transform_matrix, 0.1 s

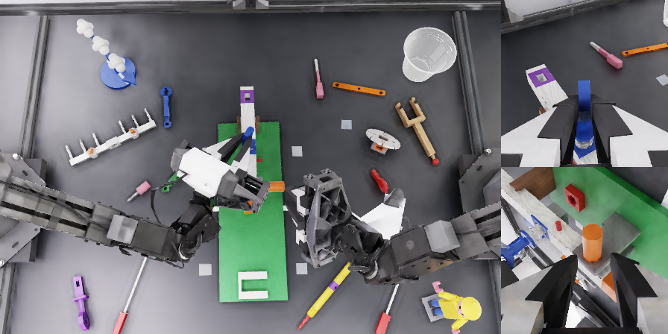R 2 -64 87, 62 48 -62, -70 -1 -71, 24. L 86 11 125, 85 -46 -25, -48 -88 1, 8. Camera -156 -7 800, 29 1 -96, -1 -100 -1
right matrix: 0.355 -0.699 0.621 0.002 -0.875 -0.014 0.484 -0.064 -0.330 -0.715 -0.617 0.087; gripper: 0.024
left matrix: 0.227 -0.477 0.849 0.086 -0.113 -0.879 -0.464 0.011 0.967 0.009 -0.254 0.125; gripper: 0.008

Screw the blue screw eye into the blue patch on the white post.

right matrix: 0.354 -0.700 0.620 0.002 -0.875 -0.013 0.484 -0.064 -0.331 -0.714 -0.617 0.087; gripper: 0.025
left matrix: 0.230 -0.474 0.850 0.087 -0.111 -0.880 -0.461 0.009 0.967 0.012 -0.256 0.123; gripper: 0.000
